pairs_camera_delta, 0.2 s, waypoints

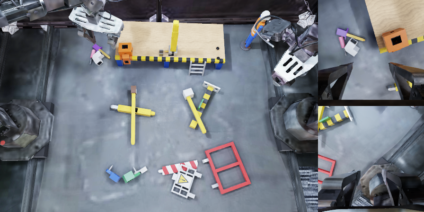R 336 -79 633, 0 31 95, 76 -62 20, 39. L -178 -203 748, 3 29 96, 94 31 -12, 61. Camera 787, 0 -31 -95

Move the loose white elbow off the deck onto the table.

R: grip=+1 | L: position x=-18 y=+1 z=+19 rotation rx=+0.0 ry=+2.6 rz=+9.1 grip=-19
